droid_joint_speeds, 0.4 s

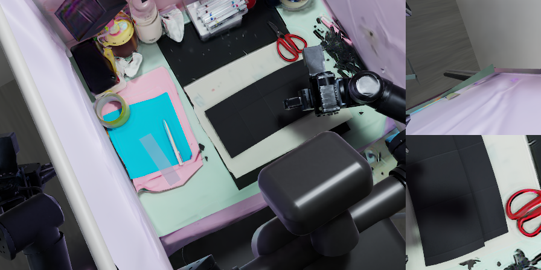R joints 13 -43 15 -117 -111 40 -78, 278 -259 86, 15 -4 -99, -35 -94 -1, 106. L joints -8 52 9 -115 17 82 -46, 460 430 289, 52 -23 -82, -40 -92 1, 107. Camera 105 183 1462, 17 -10 -98, -51 -86 0

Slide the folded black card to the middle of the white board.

done
